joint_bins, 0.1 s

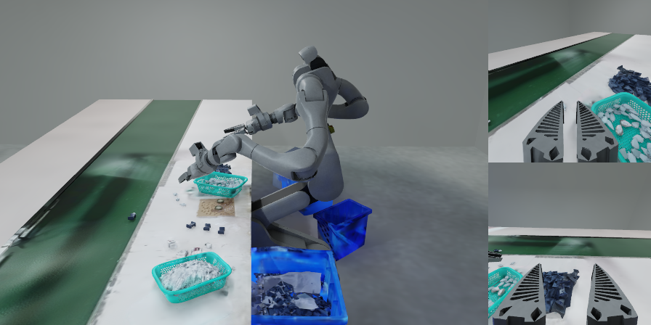R joints -142 3 8 -166 4 -24 7, 220 -249 181, 94 2 -35, 2 -100 0, 119. L joints 74 54 7 -129 -44 49 -16, 380 107 84, 56 -57 -60, -72 -70 -2, 31. Base. Camera 85 1893 815, 2 -94 -34, -100 -2 0

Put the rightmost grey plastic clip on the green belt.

128 128 128 128 128 128 128 253 130 121 129 131 134 128 131 70 128 128 128
